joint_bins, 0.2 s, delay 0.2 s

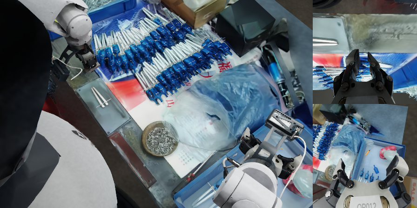R joints -77 -37 79 -134 -46 34 72, 458 -244 220, 80 12 -58, 13 -99 -3, 126. L joints -22 -38 65 -100 148 -15 38, 361 366 25, 0 0 -100, 11 99 0, 21. Camera 70 -240 949, 34 33 -88, 70 -72 0

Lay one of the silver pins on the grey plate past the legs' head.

128 128 128 128 128 128 128 255 133 126 126 132 124 127 127 41
